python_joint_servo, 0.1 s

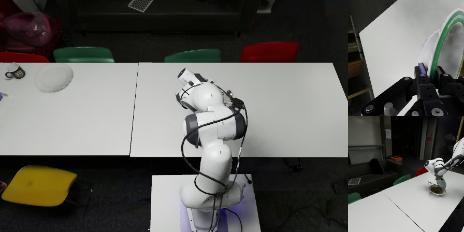R joints 3 21 1 -115 -48 104 49, 516 -140 200, -25 -73 -63, 20 60 -78, 14. Camera -123 156 1364, 45 0 -89, -1 -100 0
arm.servo_j([0.049, 0.369, 0.020, -2.004, -0.835, 1.815, 0.863])
arm.gripper.move(0.014)

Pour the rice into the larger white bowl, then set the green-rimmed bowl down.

arm.servo_j([0.070, 0.440, 0.017, -1.930, -0.865, 1.777, 0.867])
arm.gripper.move(0.000)
